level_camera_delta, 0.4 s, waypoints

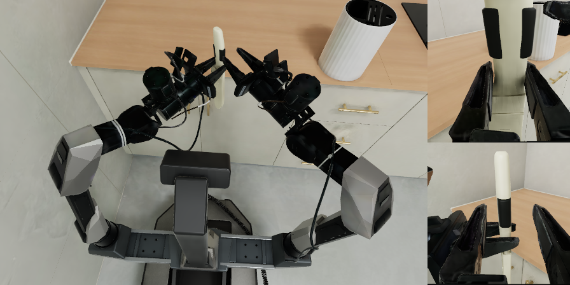R 52 381 472, -65 -26 71, 74 1 68, 45. L 23 427 504, 73 -16 66, 67 -1 -74, 29. Camera 797, 1 85 53, 100 -2 0

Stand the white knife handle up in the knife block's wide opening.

R465482527500500500499 L499499500500500500471
